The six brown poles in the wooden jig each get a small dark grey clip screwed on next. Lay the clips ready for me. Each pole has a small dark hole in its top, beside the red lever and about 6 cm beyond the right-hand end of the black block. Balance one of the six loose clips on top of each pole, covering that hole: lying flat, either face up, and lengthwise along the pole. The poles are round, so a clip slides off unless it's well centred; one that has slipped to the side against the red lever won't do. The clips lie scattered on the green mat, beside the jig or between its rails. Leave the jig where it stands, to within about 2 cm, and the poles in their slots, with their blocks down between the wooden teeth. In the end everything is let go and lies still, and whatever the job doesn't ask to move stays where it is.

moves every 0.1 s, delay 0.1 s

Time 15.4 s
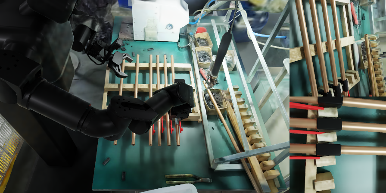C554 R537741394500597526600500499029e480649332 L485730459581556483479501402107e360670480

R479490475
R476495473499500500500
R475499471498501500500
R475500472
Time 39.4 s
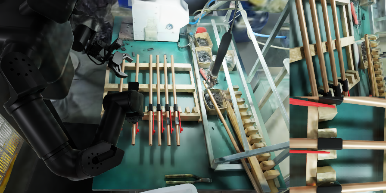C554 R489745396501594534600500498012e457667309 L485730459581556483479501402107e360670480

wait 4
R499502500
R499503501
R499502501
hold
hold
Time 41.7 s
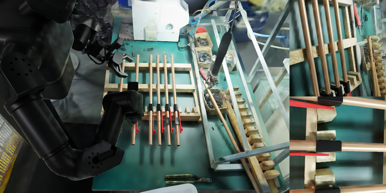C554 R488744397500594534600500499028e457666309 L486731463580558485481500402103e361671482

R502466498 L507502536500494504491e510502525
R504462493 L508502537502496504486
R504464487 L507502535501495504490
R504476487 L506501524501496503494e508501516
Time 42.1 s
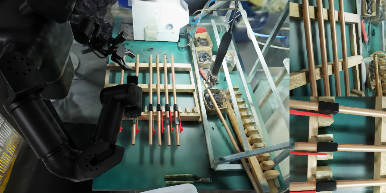C554 R488731394500594534600501499029e457663306 L488732476577563490489498401088e364672488

R504479483501505499500 L506501526501496503491e510500519
R502478476501510499500 L506503532501496504492
R503478471501510499500 L507502539501495504487
R502479471502508499500 L508501538500495504490
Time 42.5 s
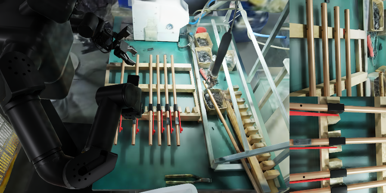C554 R489722385504594535599500489029e453658299 L489733487573568495495498400078e368673493

R503480469501507499500 L509502539500494505486e516506515
R503479469501507499500e482480477 L509502538500494505490e517505517
R502479469501507500500 L509501539502494504487
R505478469501507499500 L508501539501494504491
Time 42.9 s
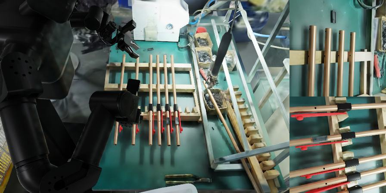C554 R489714373508593536598500479029e445652290 L492735502568573500504497400063e374676498

R504478470501507499500 L508501538500494504487
R503479470501507499500 L509501539501494504491
R503479469501508499500 L509501538501494505486
R503480469500508499500 L509501538500494505490
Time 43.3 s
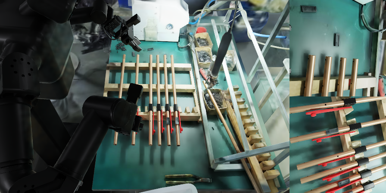C554 R490706361512592537595500469029e436644282 L493737516562578506512498401048e382679501

R504479469500507499500 L512503537500492506481
R503479470501507499500 L512507536500491507485
R503479469501507499500 L517511531500493504490
R503480467500508499500 L518516528500495503500
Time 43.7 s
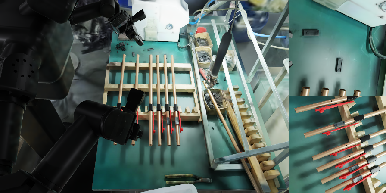C554 R491697350516591537592500460029e426633278 L497740531554584512523499403030e393682505

R503480467500508499500 L518523519500496503500
R504481470500507499500 L519523513500497503500
R503488480500504499500 L513516506
R503490484500504499500 L510509504500499501500
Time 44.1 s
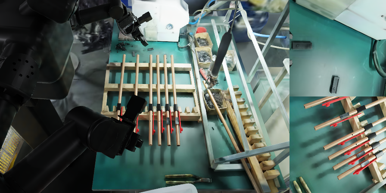C554 R492690339520591536588499453029e418623275 L503749537549586514527500404030e401684507

R501490484500504500500 L507508502
R502489484500504500500 L506507501500499501500
R503490488 L505506501
R503493491500502499500 L504504501500499500500
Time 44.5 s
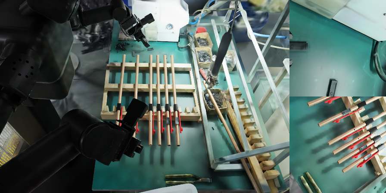C554 R492687334521591536586501449029e414619275 L505752537548587514528500404030e405684508

R502494492 L502502501
R501495493500502499500
R501496493
R501496494501502500500
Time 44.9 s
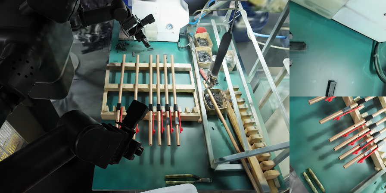C554 R493685331523591535585499447029e411616275 L505752538548586515529500404030e405685507

R501496493
R501497494
R501499496
hold
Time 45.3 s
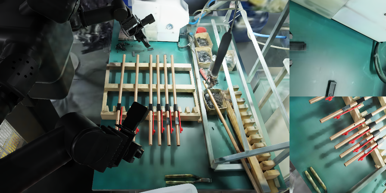C554 R493684329523591536584500446029e410615275 L505752538548586515529500404030e406685507

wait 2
L502502501
L503504502
L504505502
L505505503
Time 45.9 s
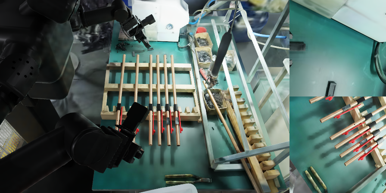C554 R493684329523591536584500446029e410615275 L506754538548586515529500404030e406685507

L504504503
L504504503500500500495
L505504502500500500495
L505505502
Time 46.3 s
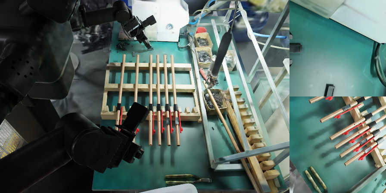C554 R493684329523591536584500446029e410615275 L507756539548587515529500404026e408685508

L505504502
L505505502
L505505502
L504504502
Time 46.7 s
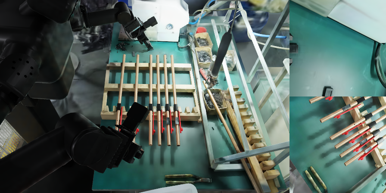C554 R493684329523591536584500446029e410615275 L509758540548586515529500404026e410685508

L504504502
L505505502
L505505502
L504503501
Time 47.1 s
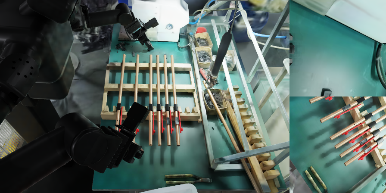C554 R493684329523591536584500446029e410615275 L511761540548587515529500404026e412685508

L502501501
L501502500
L500502501
L500502500
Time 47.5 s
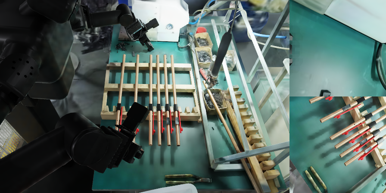C554 R493684329523591536584500446029e410615275 L511762540548586515529500404026e413685508

L500501500
L501501500
L501502500
hold
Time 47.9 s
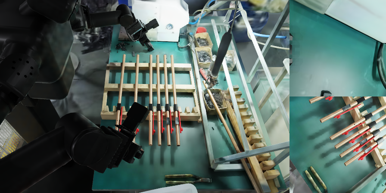C554 R493684329523591536584500446029e410615275 L511762541548586515529500404026e413685508

L500502500
hold
L500502500
L500500500
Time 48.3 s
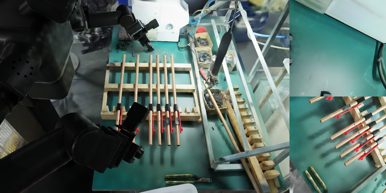C554 R493684329523591536584500446029e410615275 L511763541548586515529500404026e413685508

L500500500
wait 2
L499499500
L499497500
L500497500500500500483
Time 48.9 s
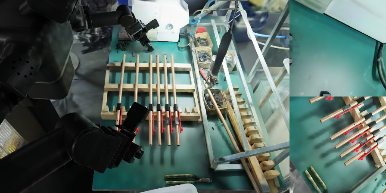C554 R493684329523591536584500446029e410615275 L511763540548587515529500404026e414685508

L500498501501500499483
L499499501501500500488
hold
hold
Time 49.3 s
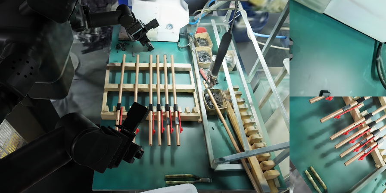C554 R493684329523591536584500446029e410615275 L511762541548586515529501404012e413685508

hold
L500500501500500500506
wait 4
L495491499500503500500
L490481497500506500500
L483471496500509500500
L479466494500511500500
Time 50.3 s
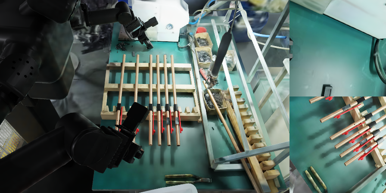C554 R493684329523591536584500446029e410615275 L508755539550586510522499402012e408682511

L478468493501511500500
L478472490501510501500
L479477483501509501500
L482478479501508500500
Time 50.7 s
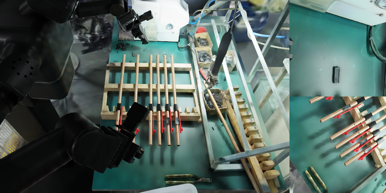C554 R493684329523591536584500446029e410615275 L501743534551586504507500400012e398675516

L483485474500511501500
L485490473500513501500
L488494470501515500500
L489497467501516500500
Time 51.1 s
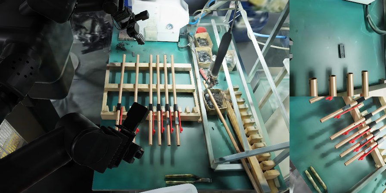C554 R493684329523591536584500446029e410615275 L496737523551586495490501400012e392670518

L488501464500514501500
L489502464500512501500
L491502463500511501500
L491501462500511501500
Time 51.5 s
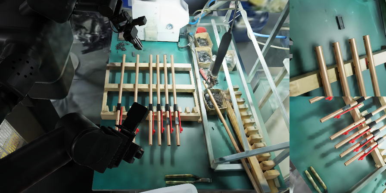C554 R493684329523591536584500446029e410615275 L493737509549586487473501404012e389666520

L491501463500512500500
L492501463500512500500
L490501463500511501500
L491500463500511500500
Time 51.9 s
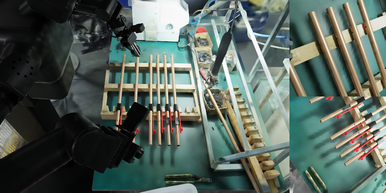C554 R493684329523591536584500446029e410615275 L490737495546586479458501409012e390664522

L491501463500511500500
L491501463499511501500
L493500463499512500500
L494499464500512500500
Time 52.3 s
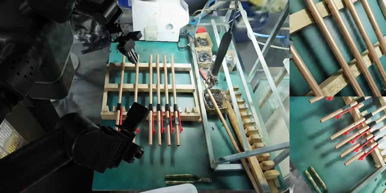C554 R493684329523591536584500446029e410615275 L487738481542586472444500417012e393663524

L493499462500511500500
L494499463500511500500
L493499463500512500500
L494498464500512499500
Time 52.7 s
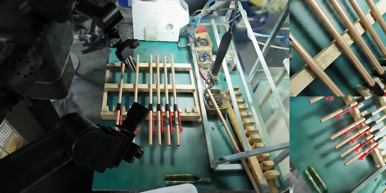C554 R493684329523591536584500446029e410615275 L483738467537587466432500427012e399664525

L494498463500511499500e518510498
L494498463500511499500e519512496
L495497461499511499500
L495498462499511500500
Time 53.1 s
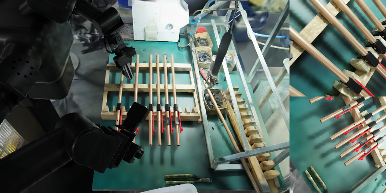C554 R493684329523591536584500446029e410615275 L480738452531587461422500438012e406667525

L495498463499512500500
L495497462499512499500
L495497462500511499500
L495497461499511499500
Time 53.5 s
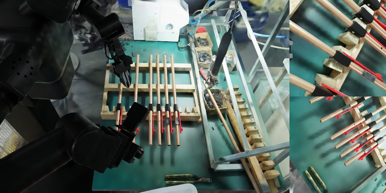C554 R493684329523591536584500446029e410615275 L477738439524587457413500451012e416673522

L496496461499511499500
L495497462499511499500
L495497461499512499500
L494498462500512500500
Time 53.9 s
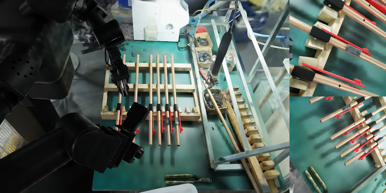C554 R493684329523591536584500446029e410615275 L474738424518587453406500465012e426679515

L495497462500511500500
L496497462499511499500
L495498463499513499500
L494499464499514499500
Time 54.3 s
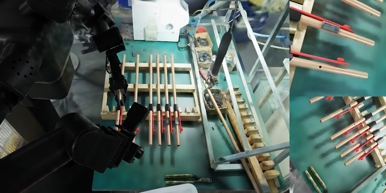C554 R493684329523591536584500446029e410615275 L471738410509587451402499481012e437683507

L496499468500514499500
L497499472500514499500
L500499483500509499500
L500502486500504499500
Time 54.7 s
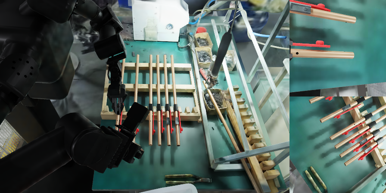C554 R493684329523591536584500446029e410615275 L469738400501586450400500498012e447683500

L498504486
L497504485
L498504488500501500500e508500491
L498503490e508499494
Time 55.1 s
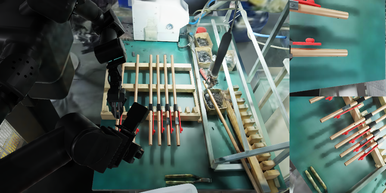C554 R493684329523591536584500446029e410615275 L468740395500587450400499499012e449684497

L501501494
L500503496499501499500
L500506498
L500508500
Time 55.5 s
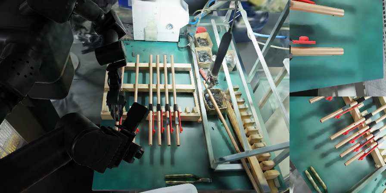C554 R493684329523591536584500446029e410615275 L468741393500586449400500500012e451684495

L500507500501501500500
L500504499
L500501498
hold
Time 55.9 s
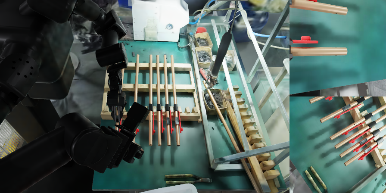C554 R493684329523591536584500446029e410615275 L468743393500587450400500500012e451684495

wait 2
L498502499
L497504499
L497505500
L497505501
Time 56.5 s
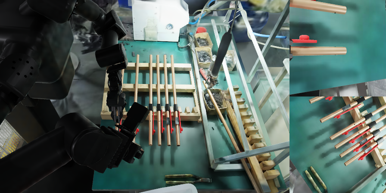C554 R493684329523591536584500446029e410615275 L468744393500586450400501501012e451684495

L498503501
L499502501
hold
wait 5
L500500500500500500514
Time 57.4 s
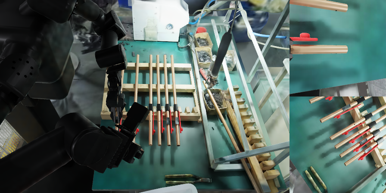C554 R493684329523591536584500446029e410615275 L467745393500586450400500501012e451684495

L500500500500500500512
L500500500500500500509
hold
hold
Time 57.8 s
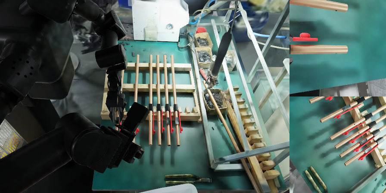C554 R493684329523591536584500446029e410615275 L467745393500586450400500501023e451684495

hold
L500495500500500500506
L500490500500500500506
L502484509
L504481518
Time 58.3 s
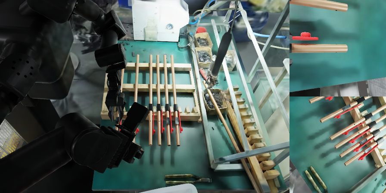C554 R493684329523591536584500446029e410615275 L467742394499586450400500501028e450683498

L506486529
L506491534502499500500
L506496537504498500500
L506498536504498500500
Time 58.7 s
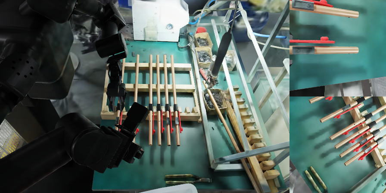C554 R493684329523591536584500446029e410615275 L469738407500588452400500500028e449677507

L505499536503498500500
L504499536503498500500
L504500537503498501500
L504500537503498501500
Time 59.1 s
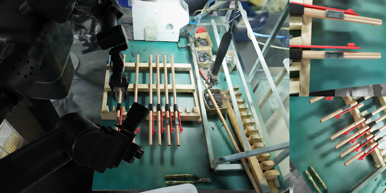C554 R493684329523591536584500446029e410615275 L470738421501590455400499497028e445670517

L505500537503498500500
L504500536
L503500537503499500500
L504500539504498500500
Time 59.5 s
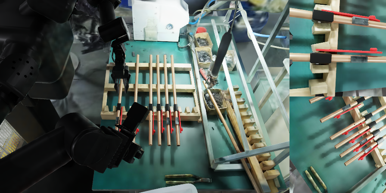C554 R493684329523591536584500446029e410615275 L472738435501591459400499495028e441660527

L504499537503498500500
L504500537503498501500
L504501538503498501500
L505501538503498500500
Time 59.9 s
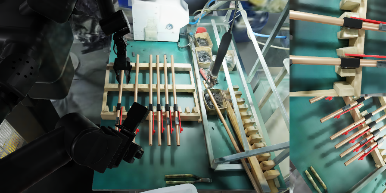C554 R493684329523591536584500446029e410615275 L473738449502592462400499493028e436649533

L504501539503498500500
L504500538503498501500
L504500538504498501500
L505500537504498500500
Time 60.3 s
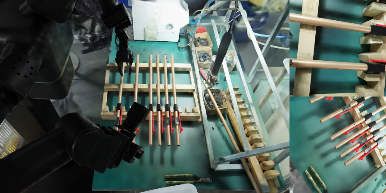C554 R493684329523591536584500446029e410615275 L475738464502594465400499491028e432638537

L504500537503499500500
L504501538503499501500
L503501539503498501500
L503501538503498500500
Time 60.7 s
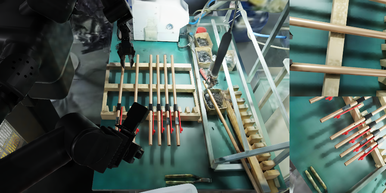C554 R493684329523591536584500446029e410615275 L477738478503595469401499489028e428630539

L503501538503498501500
L503501537503498501500
L504501537503498500500
L503501537503498501500
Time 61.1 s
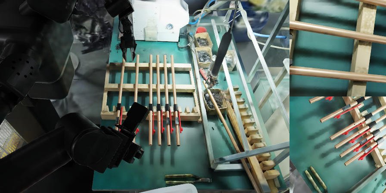C554 R493684329523591536584500446029e410615275 L478739493503596472401500487028e426624540

L503501538503498501500
L503500537503498500500
L503500537503498501500
L503501537503498501500
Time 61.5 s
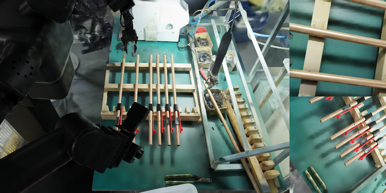C554 R493684329523591536584500446029e410615275 L480739507503597476401499484028e425620540

L504502537504498500500e503493499
L503502537504498501500e504494499
L502508535504498501500
L501512531504498501500
